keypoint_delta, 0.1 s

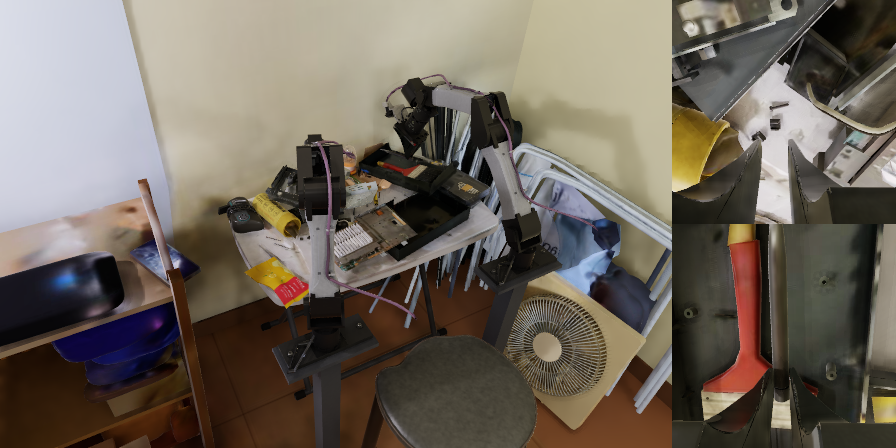R 241 849 1409, -33 91 27, 69 4 72, 10. L -53 862 1086, 8 93 37, 84 14 -52, 16. Camera 930, 0 63 77, 100 0 0

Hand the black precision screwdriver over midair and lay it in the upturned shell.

R504535500517505501504504487 L490511495494504492486502495
